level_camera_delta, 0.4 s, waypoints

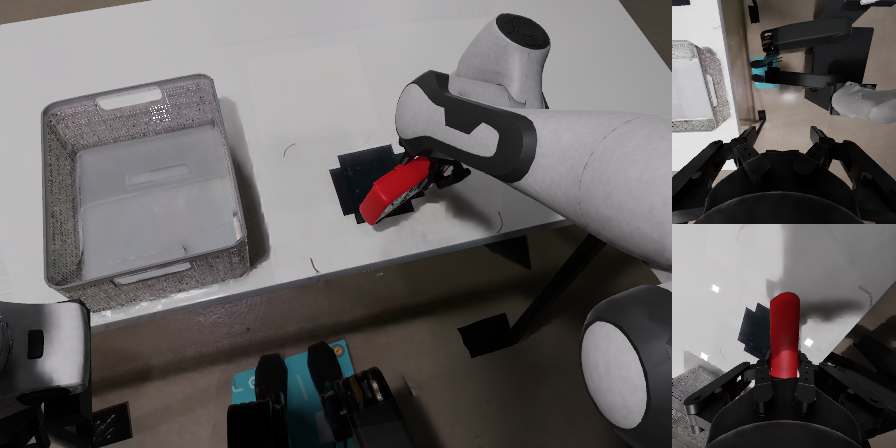R 134 801 577, -26 96 7, 63 23 -74, 37. L -267 583 127, -1 100 0, 22 0 -98, 85. Camera 901, 0 86 51, 100 0 0

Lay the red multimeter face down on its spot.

R502494484518467524463
